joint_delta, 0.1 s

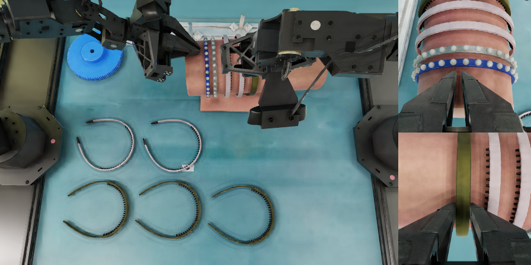R joints -7 3 6 -20 78 -99, 125 -97 206, 35 2 -94, -8 100 -1, 12. L joints 28 -5 31 110 -23 -98, 152 25 211, 5 -84 -53, -100 -6 -1, 0. Camera -149 2 690, 26 3 -96, 1 -100 -2

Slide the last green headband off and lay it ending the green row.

R494476522500506496488 L500507507510499492500
